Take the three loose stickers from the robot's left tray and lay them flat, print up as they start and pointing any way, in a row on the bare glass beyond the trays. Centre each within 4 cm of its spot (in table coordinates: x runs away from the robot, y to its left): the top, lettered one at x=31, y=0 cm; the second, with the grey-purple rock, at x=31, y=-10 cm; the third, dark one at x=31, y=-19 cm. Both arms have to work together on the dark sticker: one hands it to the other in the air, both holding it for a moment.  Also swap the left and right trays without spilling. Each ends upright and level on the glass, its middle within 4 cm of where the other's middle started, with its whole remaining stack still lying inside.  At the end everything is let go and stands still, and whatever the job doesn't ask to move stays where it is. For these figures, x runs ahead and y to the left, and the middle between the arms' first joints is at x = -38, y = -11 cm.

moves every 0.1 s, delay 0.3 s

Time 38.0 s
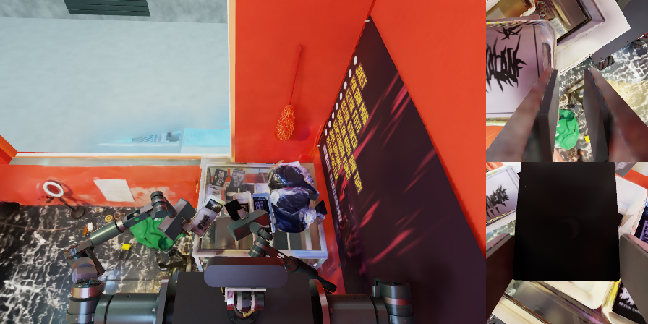C556 R498787374471579555588500547062e580781304 L445805364529595491446508416015e356757327

R500525546499515495500e495473541
R510520554500518495500e494468541
R520512560502520496500e494466539
R529505563504522497500e495464535
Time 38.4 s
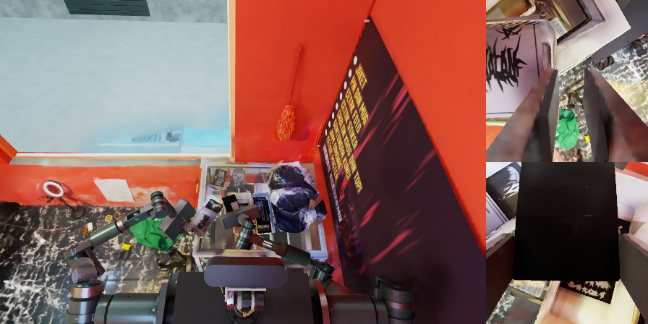C556 R494798388484582555595497533062e578773318 L445805364529595491446508416015e356757327

R534497562505523498500e495465531
R535490557506521499500e495467526
R533487549506518500500e496472520
R526486536505514500500e497479514
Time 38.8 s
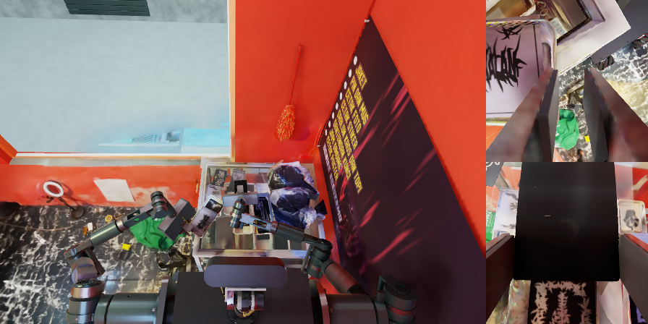C556 R504804413506581558600492501062e576759334 L445805364529595491446508416015e356757327

R516490521504508500500e498488508
R506495508e501496503
hold
hold
